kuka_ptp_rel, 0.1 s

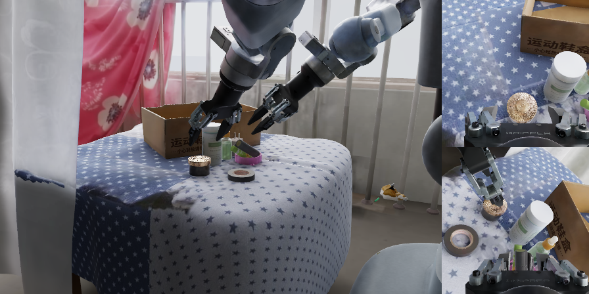R joints -1 48 -69 123 74 -38 59, 440 -18 100, 68 25 -69, 65 -64 41, 36. L joints 2 -38 55 -114 -101 27 -50, 496 109 85, 55 -20 -81, -34 -94 0, 72. Camera 38 789 298, 50 -82 -27, -85 -52 0

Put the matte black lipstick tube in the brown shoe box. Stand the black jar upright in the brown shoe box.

R: PTP_REL {A1 2.02, A2 0.77, A3 -2.57, A4 -1.90, A5 -0.28, A6 1.89, A7 -1.69}
R: GRIP(35.6)
L: PTP_REL {A1 -0.32, A2 -1.19, A3 1.72, A4 2.05, A5 0.74, A6 -1.28, A7 1.16}
L: GRIP(71.2)
